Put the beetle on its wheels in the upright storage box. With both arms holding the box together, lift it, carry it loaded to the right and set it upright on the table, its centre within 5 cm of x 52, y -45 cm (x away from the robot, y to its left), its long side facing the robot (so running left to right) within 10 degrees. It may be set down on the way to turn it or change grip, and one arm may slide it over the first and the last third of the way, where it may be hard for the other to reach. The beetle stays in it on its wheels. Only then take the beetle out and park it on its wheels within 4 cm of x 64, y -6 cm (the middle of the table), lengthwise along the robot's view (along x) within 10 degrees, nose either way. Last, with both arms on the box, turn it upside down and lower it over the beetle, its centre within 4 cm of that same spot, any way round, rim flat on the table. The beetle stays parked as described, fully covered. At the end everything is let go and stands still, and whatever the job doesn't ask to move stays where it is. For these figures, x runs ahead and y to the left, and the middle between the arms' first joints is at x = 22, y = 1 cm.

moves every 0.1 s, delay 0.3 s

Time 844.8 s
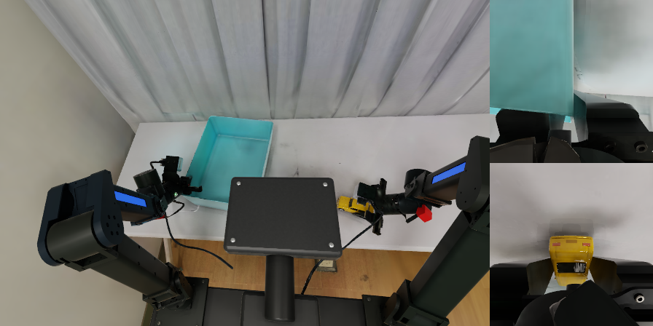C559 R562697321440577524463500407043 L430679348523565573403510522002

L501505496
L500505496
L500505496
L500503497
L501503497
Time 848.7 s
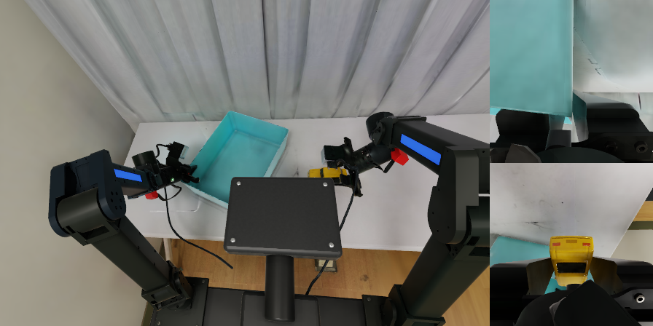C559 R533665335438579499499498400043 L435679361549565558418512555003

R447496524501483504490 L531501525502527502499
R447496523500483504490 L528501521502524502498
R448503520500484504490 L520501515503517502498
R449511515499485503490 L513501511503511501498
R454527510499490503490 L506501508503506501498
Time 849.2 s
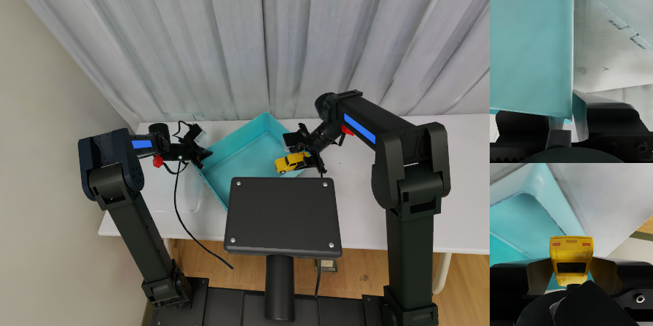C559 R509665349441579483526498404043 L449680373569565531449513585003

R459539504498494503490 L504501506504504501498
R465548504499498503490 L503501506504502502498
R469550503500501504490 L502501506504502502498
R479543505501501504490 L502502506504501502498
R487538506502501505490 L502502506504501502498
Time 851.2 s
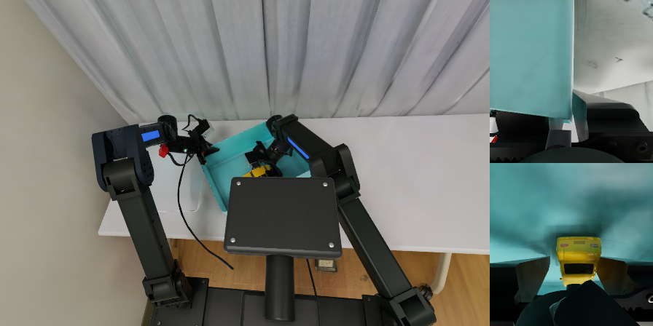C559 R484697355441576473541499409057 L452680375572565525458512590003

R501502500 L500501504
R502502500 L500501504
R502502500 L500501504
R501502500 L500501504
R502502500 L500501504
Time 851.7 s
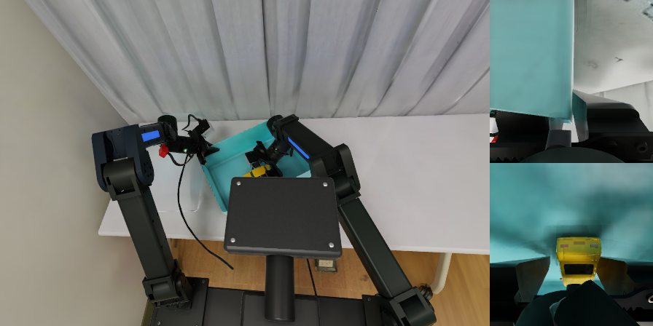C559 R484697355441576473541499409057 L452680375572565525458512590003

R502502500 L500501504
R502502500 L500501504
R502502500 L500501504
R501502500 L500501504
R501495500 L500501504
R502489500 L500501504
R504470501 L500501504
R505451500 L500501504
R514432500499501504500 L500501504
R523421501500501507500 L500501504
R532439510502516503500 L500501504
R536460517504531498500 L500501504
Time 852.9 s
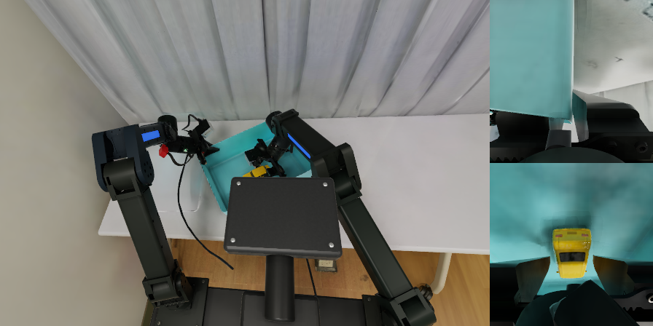C559 R488687354447580473541496409057 L452680375572565525458512590003

R534477521507542498496 L500501503
R531483520508548501500 L500501504
R532485513506550505495 L500501504
R534484508506551508500 L500501503
R534482503504550512500 L500501503
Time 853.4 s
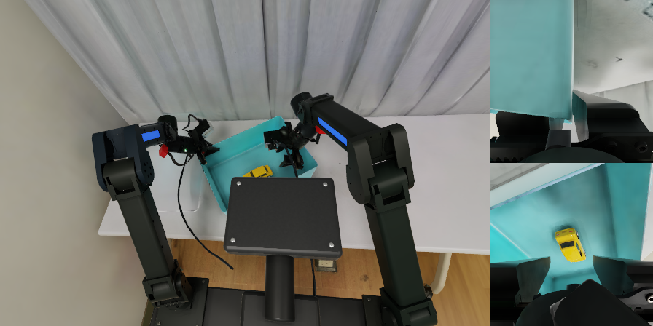C559 R508675357451587502494499400054 L452680375572565525458512590003

R533481502504550515500 L499501504
R528482504502543515500 L499501503
R528486506501539513500 L499501503
R526490507500529508500 L498501503
R525494507499522504500 L498500502
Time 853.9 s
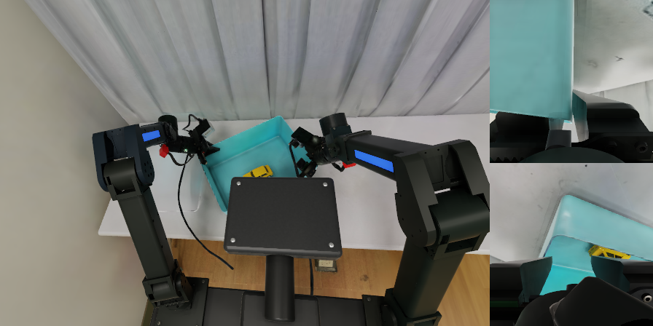C559 R524673353459582540426496433051 L453680375572565525458512590003

R522496507500514500500 L497500501
R503491504501504503500 L497501501
R491487504503498505500 L497501501
R492487504503497505500 L497500502
R492486504503497505500 L497500502
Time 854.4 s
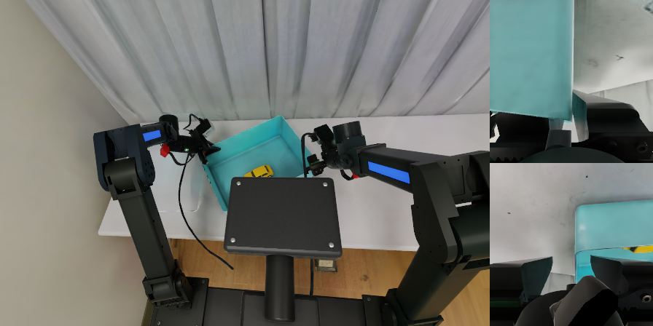C559 R535674353472582549408493460051 L453680376572565525458512590003

R492486504503497505500 L497500501
R494488504503498504500 L497500501
R496492503502499502500 L497501501
R498496502 L497501501
R499498501 L497500501
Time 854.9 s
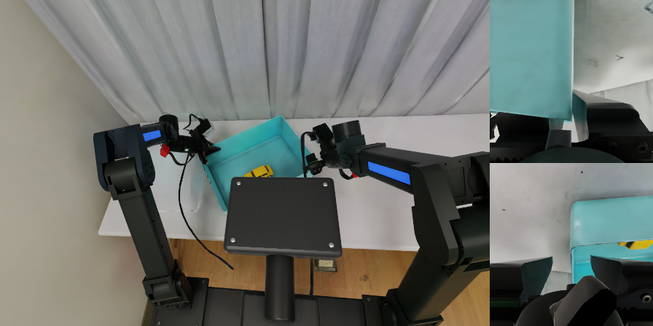C559 R533672354469581550409491459051 L453680376572565525458512590003

L497500502
L497500502
L497500501
R498505503500500500492 L497500501
R496510507500500500492 L497500502
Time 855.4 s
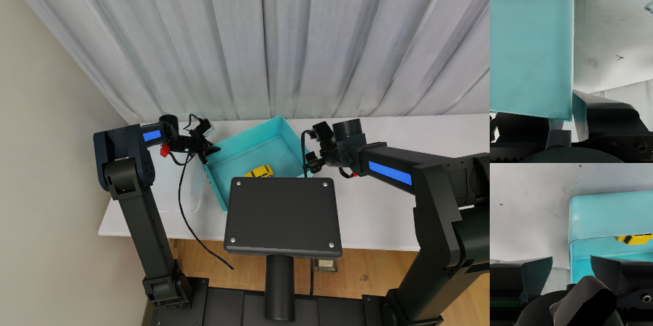C559 R532671354468580551410490458051 L453680376572565525458512590003

R492520513500500500485 L497500501
R490527517500500500489 L497500501
R492524515500500500489 L497501501
R495517511500501499494 L497500501
R499509507500501499470 L497500502
R500505503500501499472 L497500501
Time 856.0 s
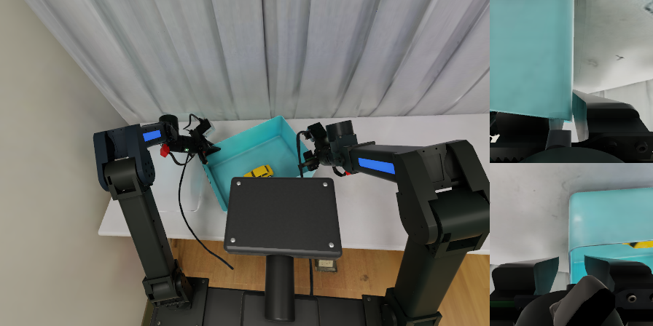C559 R529679360467580550410490457031 L453680376572565525458512590003

R501504500500501499486 L497500501
R501503500 L497501501
R501503500 L497501501
R501503500 L497500502
R501503500 L497500501
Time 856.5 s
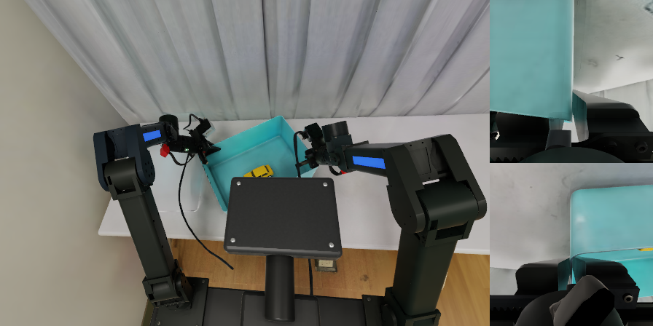C559 R528681362467580551410490458002 L453680376572565525458512590003

R501503500 L497500501
R501502500 L497501501
L497500501
R501502500 L497500501
R501502500 L498500501
R501502499
R501502499
R501501499
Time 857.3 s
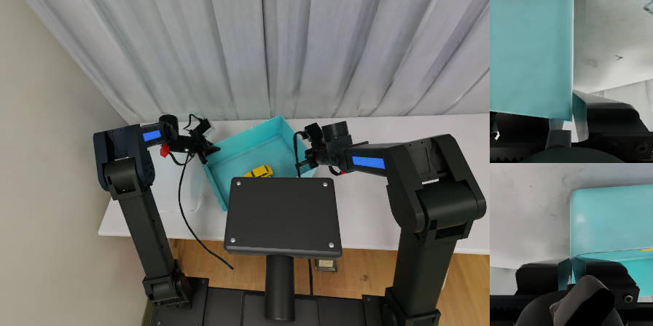C559 R528681362467579551410490458002 L453680376572564525458511590003

R501501499
R501501499
R501501499
R501502499
R502497499 L501496500
R502493499 L503492499
R507482497499501500499 L509481500500501501498
R512472495499502500499 L513471501499502500499
R527467492501506500499 L530465506500506499499
R537465492504508501499 L542461512503509498499
R547474490504510500499 L554470514504510498499
R551483487504511500499 L559480514503511498499
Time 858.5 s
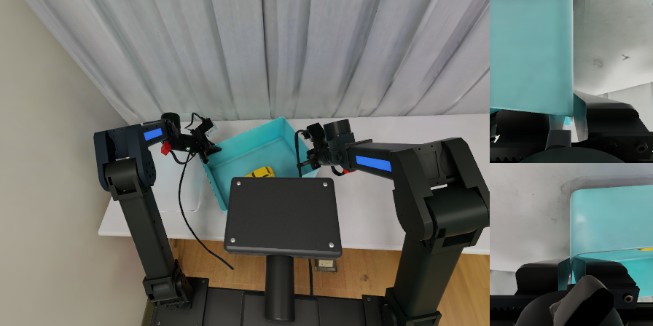C559 R532676357470582549408489462002 L457676375571567520461514591002

R553489485503511500499 L562487512503511498499
R552489487504511500499 L562487511503511497499
R551488489505510500499 L561486510503510497499
R552490489506509500499 L562487508503509497499
R553492489506508500499 L562490505503508497499
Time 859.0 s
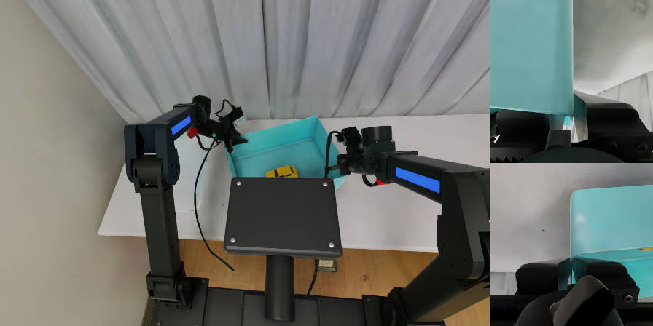C559 R555672347479582553403488480002 L485673377573568506479514597002

R553492490506507499499 L562491504503508497499
R554492491506505499499 L561491501503506497499
R554492491506504499499 L561491499503505497499
R556491491506503499499 L562490496502504497499
R557490491506502499499 L562490494502503497499
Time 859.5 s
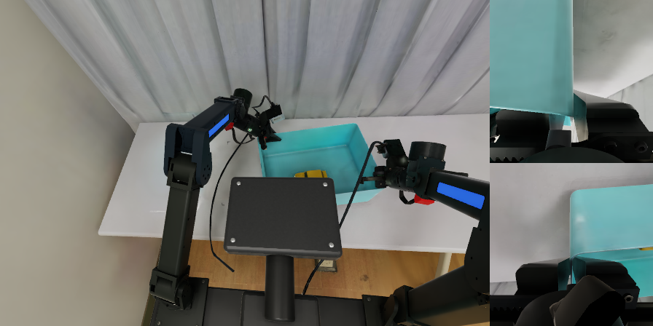C559 R579675336487582555401488494002 L513675377573568496492514599002

R558488491506501499499 L561488492502502497499
R559486493506500499499 L561486491502501497499
R558489493506499499499 L557488490502500497499
R555492493506498499499 L554492489502499497499
R541500496506497498499 L542501492502500497499
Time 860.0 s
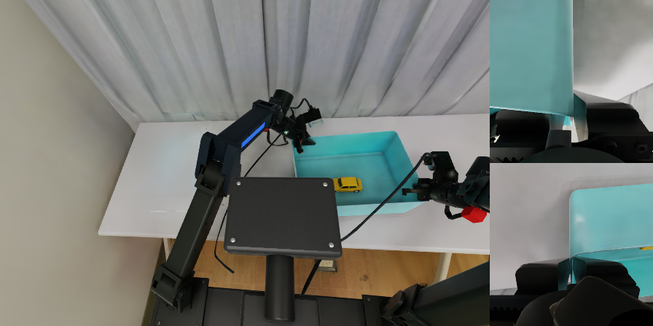C559 R605676327490582556401488501003 L542677371573568492498514599002

R529507500506497498499 L530507495502500497499
R515505505506497499499 L516505500502500497499
R509504504504498499499 L509505500
R504500502503499499499 L505504497
R503499501 L503503497
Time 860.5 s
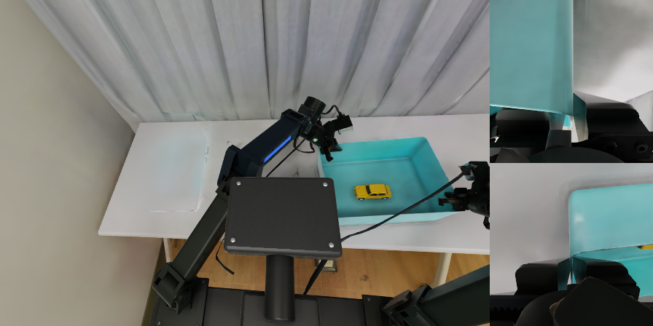C559 R621681323490580559401488499003 L558680367574567495498510599002

R502499500 L503503496
L502503496
L502503495
L502503495
L502503496
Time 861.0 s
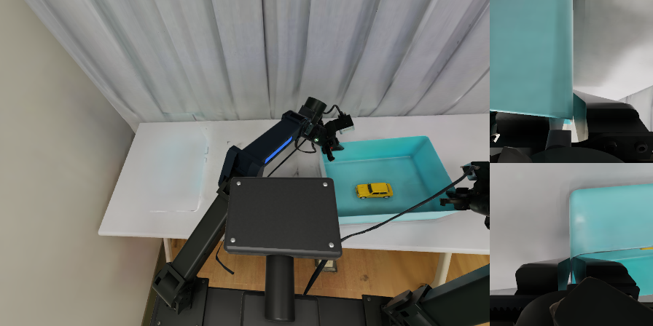C559 R622681324490579560401489498003 L559680367575566495498510599002

L502503496
L502502496
L502502496
L502502497
L502502497
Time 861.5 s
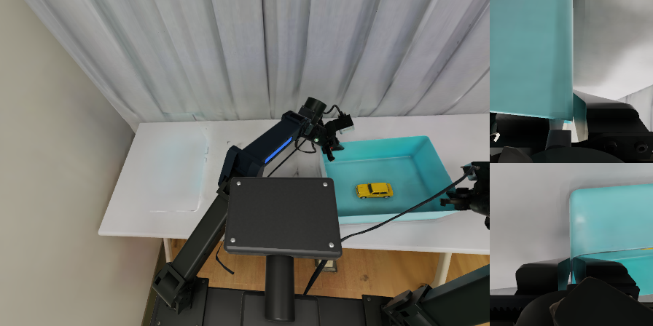C559 R622681324490579561401489498003 L559680367576565495498510600002

L502503496
L501502497
L501502497
L501502496
L501502497
L501502497
L501502497
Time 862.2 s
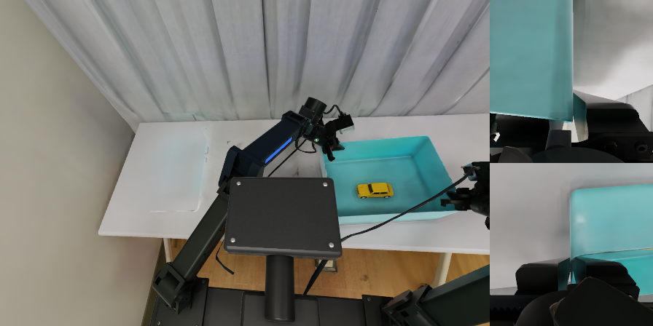C559 R622681324490579561401489498002 L559680367576565495498510600002

L501502497
L501501497499500501540
L501501497499500501540
L496491501500500499540
L491487504500500499523
L478474510500500499510
L466460516
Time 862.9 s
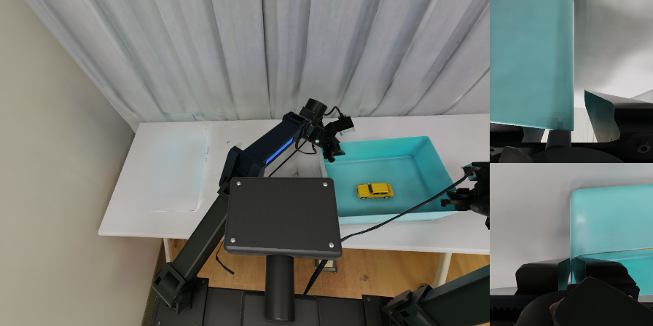C559 R623681324490579561401489498002 L559682366575566495497511599045

L444456524496493500500
R506500499 L427456531493486500500
R507500498 L426463523489482500496
R508500496 L430473512486481502500
R513500493 L433474502484480501495
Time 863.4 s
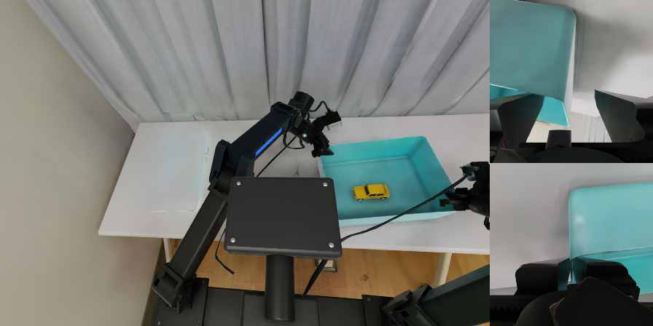C559 R621680324488578561401488497003 L540673370572569491488524596055

R515500491500500500499 L433469499485479500500
R520500486501501500499 L434467494485478499500
R523500483501501501499 L436469489484478499500
R529500479501501501499 L439471481483477498494
R532500477501500501499 L441472476483477497494
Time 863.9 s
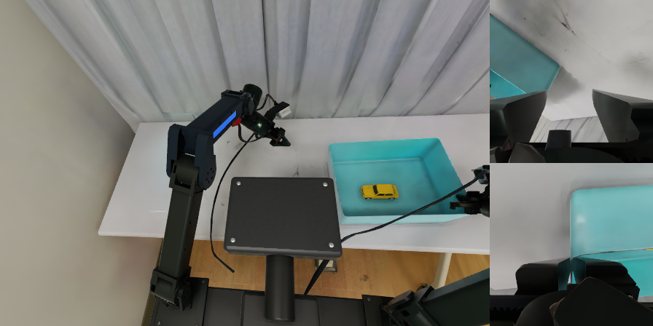C559 R630680319493579561401490502002 L505668369567574491454549574049

R530500478501500501499 L445472470484476497494
R525500481501500501499 L448473466484476497500
R518500486 L457475466485478496500
R514500490501498501499 L464478468487480496500
R507500494 L477481479493485497500
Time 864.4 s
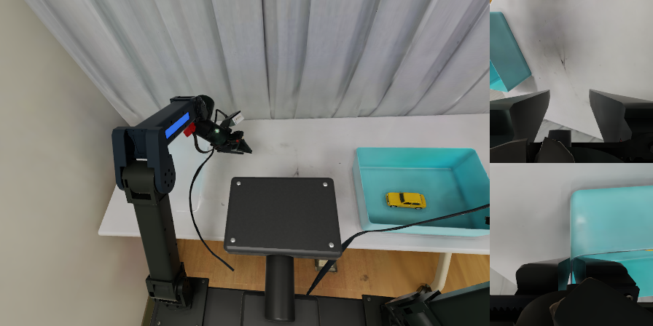C559 R647681308498579561401490509002 L475662353567574490431566530041

R503500497 L486482490498490497500
R498500500502498501499 L495485501503495497500
R496500502 L498487506505498498500
R495500503502498501499 L500487509507499498500
R495500504502498501499 L500487509507499498500
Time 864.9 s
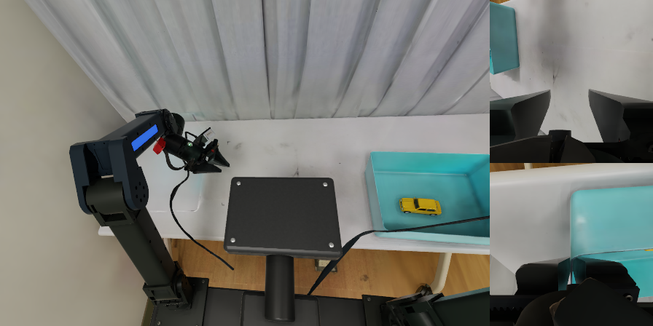C559 R653681303498580561401490510002 L463659341569571489428570501041

R495500503502498501499 L500487510507499498500
R495500503502498501499 L500487510507499498500
R495500503502498501499 L499491508506499499500
R496500503 L499495505504500500500
R496500502 L500498503
R496500502
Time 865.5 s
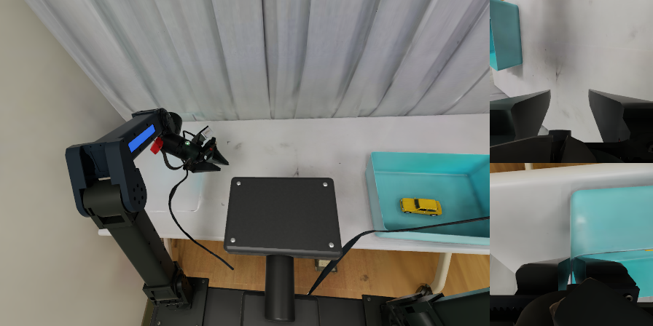C559 R653681303498579561401490510002 L463656342571570493430571503041

R497500502
R498500502
R498500501
R498500501
R498500502
R498500502
R498500501
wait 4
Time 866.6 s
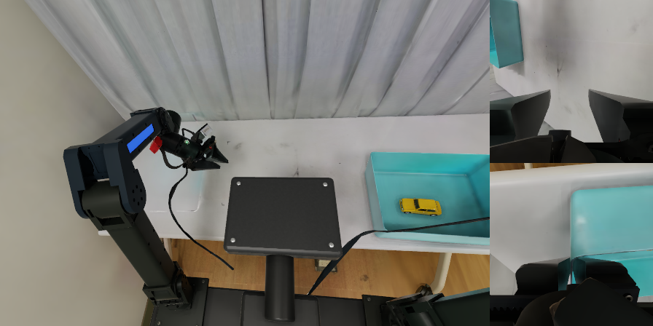C559 R652681303498579562401490510002 L463656343571571494430571504041

R500499501500500500537
R499499501500500500537
R503491496500500500530
R509483490501501498511
R502468484498505502514
R495456482495509506511
R478460498486520517512
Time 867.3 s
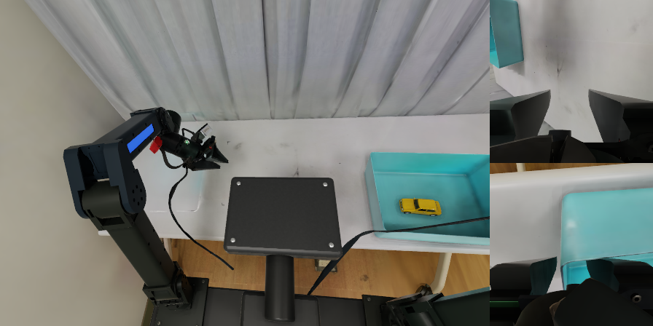C559 R650681302494579560401486508042 L463656343571571494430571504041

R462473513479530526507
R452483520474538527511
R454486517471543524508
R461490514470548516511
R464495513470550511507
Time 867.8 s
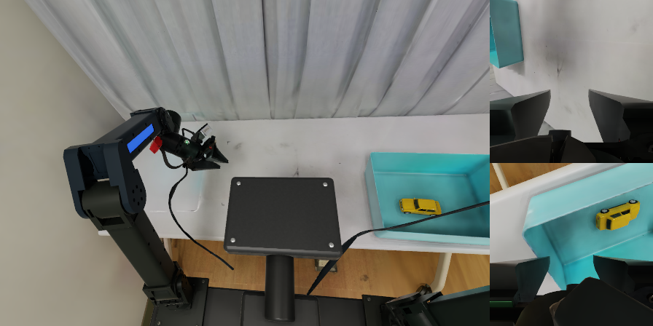C559 R636666305485589544416465541061 L463656343571571494430571504041

R468500514473552503511
R471504513475554497508
R478516512480550491510
R484526511485545488506
R497539507492529490500
